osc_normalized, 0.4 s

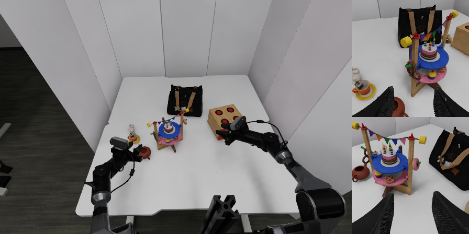R 403 -126 303, 60 72 -35, 77 -64 2, 41. L 323 274 291, 85 -34 -40, -37 -93 1, 41. Camera -129 78 961, 68 1 -73, 0 -100 -2

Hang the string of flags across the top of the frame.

[0.004, 0.003, -0.001, -0.013, -0.007, 0.003, 0.17, 0.003, 0.001, -0.004, 0.002, 0.004, -0.001, 0.16]
